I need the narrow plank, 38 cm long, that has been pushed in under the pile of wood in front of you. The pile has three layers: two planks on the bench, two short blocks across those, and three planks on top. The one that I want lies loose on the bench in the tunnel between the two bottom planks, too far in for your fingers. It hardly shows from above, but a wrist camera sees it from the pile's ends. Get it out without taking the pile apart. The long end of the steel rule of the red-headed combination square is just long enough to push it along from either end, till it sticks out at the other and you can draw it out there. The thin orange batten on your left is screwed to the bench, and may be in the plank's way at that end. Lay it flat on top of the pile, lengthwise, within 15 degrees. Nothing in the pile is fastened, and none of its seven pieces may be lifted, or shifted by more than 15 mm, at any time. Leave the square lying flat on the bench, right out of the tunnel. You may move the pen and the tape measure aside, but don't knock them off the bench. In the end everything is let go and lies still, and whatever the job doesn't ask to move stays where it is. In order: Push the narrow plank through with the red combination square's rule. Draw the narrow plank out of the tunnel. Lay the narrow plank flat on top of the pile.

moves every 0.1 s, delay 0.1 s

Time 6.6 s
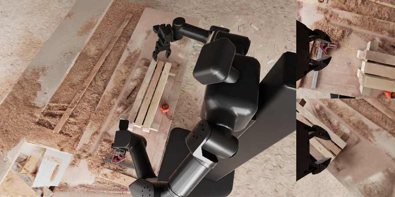C560 R519795505496600500593504536076e593720474 L456815347492599515599509489059e506721278

R509512521499519500500 L488506503494508499500
R506511520500519501500 L494503501497504500500
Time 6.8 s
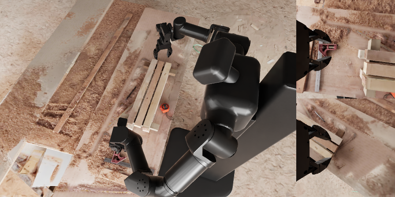C560 R521798510497600500597503523076e594719475 L453816348495599510598507481059e502720282

R508512520500519501500e506495503 L497500501
R508512519499519501500e506494505
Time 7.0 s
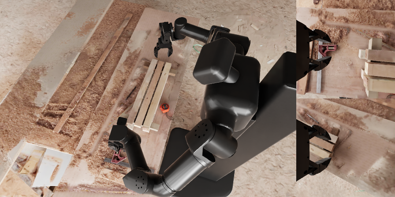C560 R521800514495600500600505509076e594720474 L452816348495600509597507479059e501720284

R512512519500517499500
R507509511500511500500
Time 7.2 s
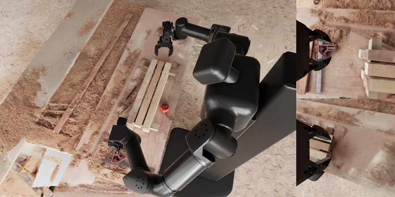C560 R523802518495600501600505495076e595719475 L452816348495600509597507479059e501720284

R504507509500509500500
R504505510500509500500
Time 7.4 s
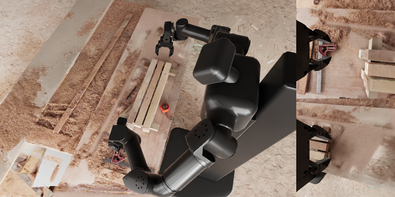C560 R524804520495600501599505488076e595720475 L452817348495600508597507479059e501720284

R503504509500508501500e501495504
R502503508500507501500e502493505
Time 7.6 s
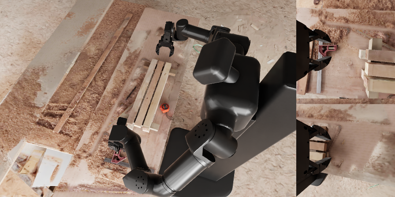C560 R525805522495600501598505481076e595720475 L452816348495600508597507479059e501720284

R505505507500506499500
R503504503500503500500
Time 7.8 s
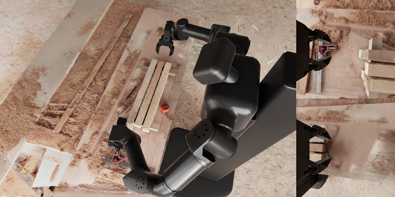C560 R525805524495600501597506477076e595719475 L452816348495600508597507479059e501720284

R501502503500503500500
R502503505500505500500
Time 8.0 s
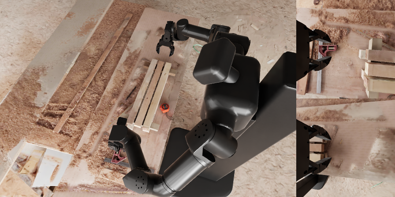C560 R526806524495600501597506475076e595719475 L452816348495599508597507479059e501720284

R502503506500506500500
R500501504500503501500e500496504
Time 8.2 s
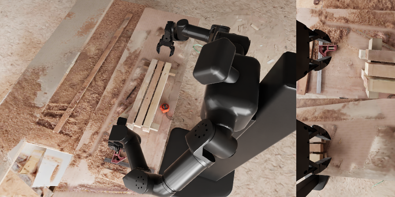C560 R526807525495600501596505471076e595719475 L452816348495599508597507479059e501720284

Re501495504
R502501501
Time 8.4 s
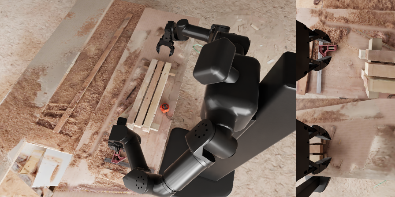C560 R526807526494600501595506469076e595718476 L452816348495599508597507479059e501720284

R501501499
hold
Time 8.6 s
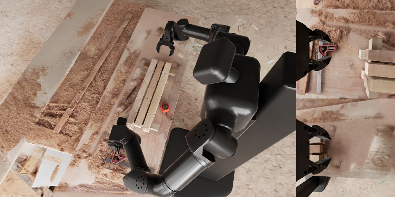C560 R526807526494600502595506469076e595718476 L452816348495599508597507479059e501720284

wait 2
L497508500498500498500
L494515501495500497500
L494518501495500497500
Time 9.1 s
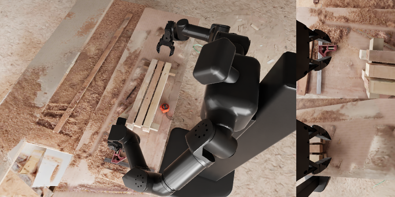C560 R526807526494600502595506469076e595718476 L451819348496600506598505478059e500720286

L496517501496500498500
L497516498497499498500
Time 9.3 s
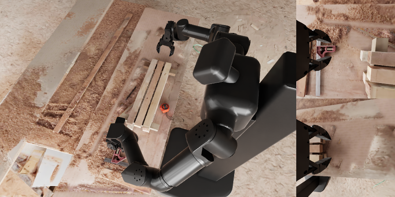C560 R526807526494600502595506469076e595718476 L450822349498600503598503478059e499721291

L498513500
L498509500498500499500
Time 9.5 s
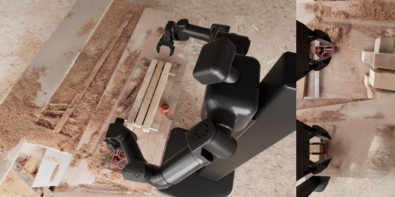C560 R526807526494600502595506469076e595718476 L449825348499600502598501478059e499722294

L500508500
L500507501
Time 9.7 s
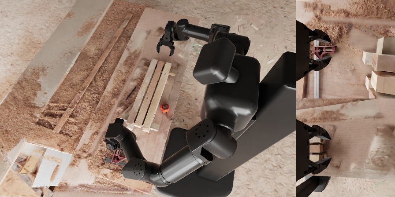C560 R526807526494600502595506469076e595718476 L449827348499600500598501478059e498722295

L500508499
L502509500
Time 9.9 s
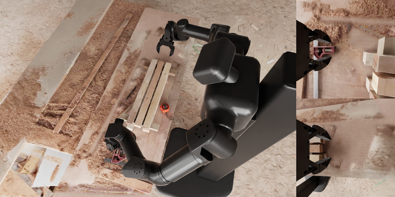C560 R526807526494600502595506469076e595718476 L448828348499600500598501478059e499723297

L503508500
L503504500
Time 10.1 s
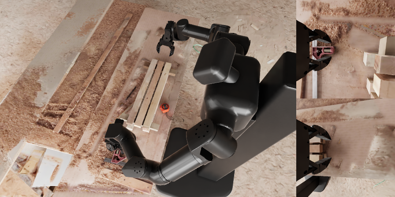C560 R526807526494600502595506469076e595718476 L448829348499600500597501478059e499723297

L502502500
L502502500
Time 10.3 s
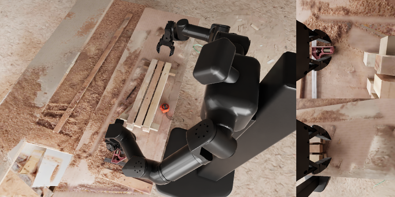C560 R526807526494600502595506469076e595718476 L448830348499600500598501478059e499723298

L502501500
L502501501
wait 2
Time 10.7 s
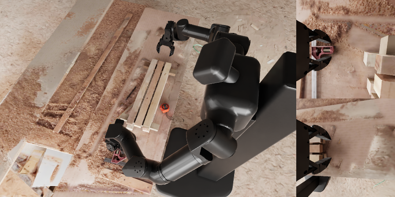C560 R526807526494600502595506469076e595718476 L448830348499600500597501478059e499723298

hold
hold
L500500500500500499460
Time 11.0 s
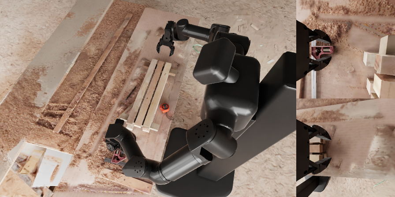C560 R526807526494600502595506469076e595718476 L449830348499600500598501478059e499723298

L500500500500500499460
L499499500500500500460
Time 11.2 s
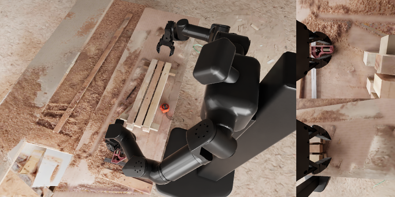C560 R526807526494600502595506469076e595718476 L449830348500600500598500478042e499723298

L499499500500500500467
L499499500500500500467
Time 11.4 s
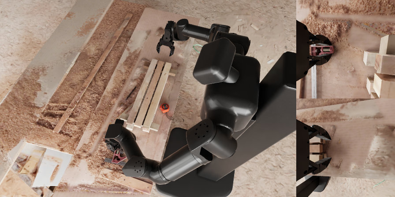C560 R526807526494600502595506469076e595718476 L449830348501600500598499478034e499723298

L499500500500500500467
hold
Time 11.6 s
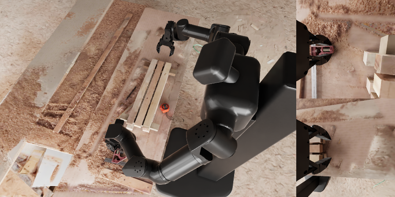C560 R526807526494600502595506469076e595718476 L449830348500600500598500478034e499723298

hold
hold
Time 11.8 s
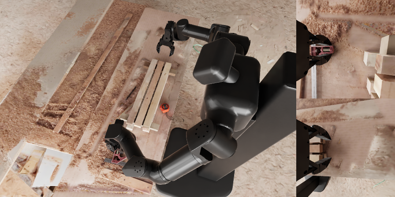C560 R526807526494600502595506469076e595718476 L449830348500600500598500478034e499723298

hold
L500491500
L500481499500499500490
L497483494500490501490
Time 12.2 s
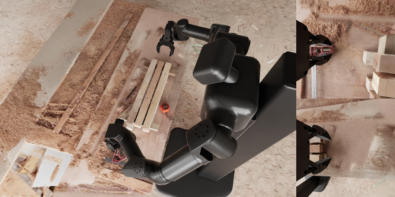C560 R526807526494600502595506469076e595718476 L449828348501600500598499478034e499723297

L496490491500483502490
L499498489500481501490
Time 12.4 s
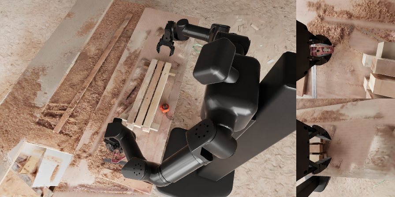C560 R526807526494600502595506469076e595718476 L448825347500600500599500487034e499722295

L501501489500481500490
L500501489500480500490
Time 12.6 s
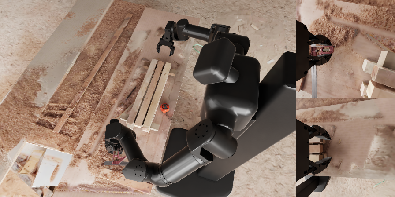C560 R526807526494600502595506469076e595718476 L448824344499600499600501501034e500723296

L499502489500480500490
L500502488500480500490
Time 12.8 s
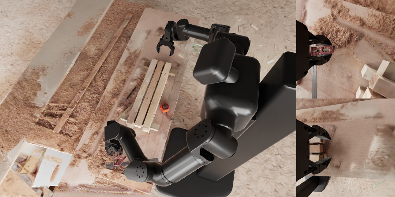C560 R526807526494600502595506469076e595718476 L447824342499600499599501516034e501725297

L500502488499480500490
L500502488499480500490
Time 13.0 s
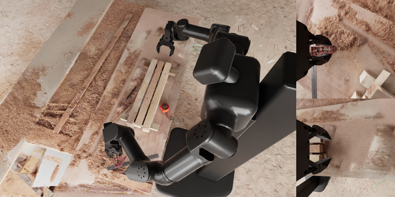C560 R526807526494600502595506469076e595718476 L447824340498600499595502530034e502726298

L500502489500480500490
L500502488500480500490
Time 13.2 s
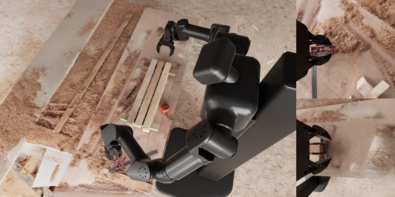C560 R526807526494600502595506469076e595718476 L446824338498600498590503543034e503728300

L501502488500480500490
L501502488500480500490
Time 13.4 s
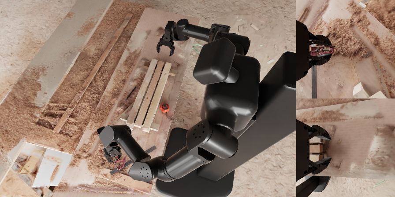C560 R526807526494600502595506469076e595718476 L446824335498600497583503556034e505729302

L501503488500480500490
L500503488500480500490
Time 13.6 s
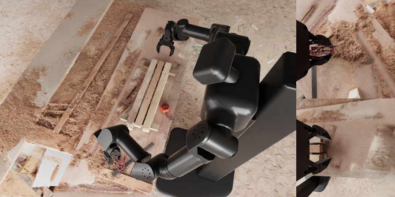C560 R526807526494600502595506469076e595718476 L445825333498600497574504567034e506730304

L501502488500480500490
L501502488500480500490
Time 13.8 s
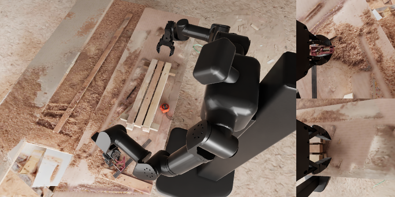C560 R526807526494600502595506469076e595718476 L445825330498600496564504577034e507732307

L501502489500481500490
L504503494501487499490
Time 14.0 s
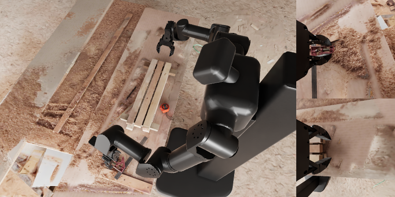C560 R526807526494600502595506469076e595718476 L444824327497600495553506585034e509733311

L506504497501490499490
L501502492500489500490
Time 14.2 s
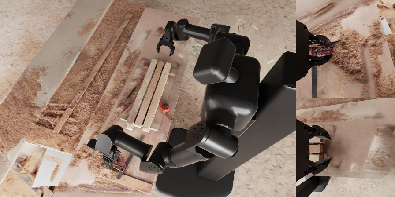C560 R526807526494600502595506469076e595718476 L444825327498600496546505589034e510733316

L502502493500487500490
L501501494500491500490
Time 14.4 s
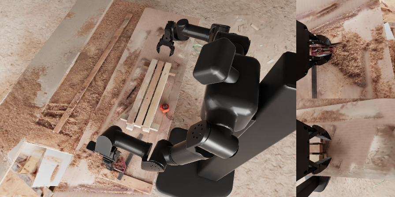C560 R526807526494600502595506469076e595718476 L444825325498600495538506592034e510733318

L501501498501493500490
L500500495500492500490
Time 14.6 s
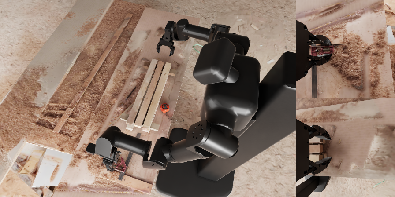C560 R526807526494600502595506469076e595718476 L445826324498600495533505594034e511733320

L500500497500495500490
hold
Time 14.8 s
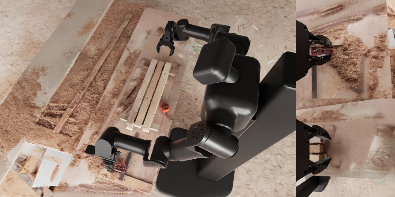C560 R526807526494600502595506469076e595718476 L445826324498600495528505596034e511733321

hold
hold
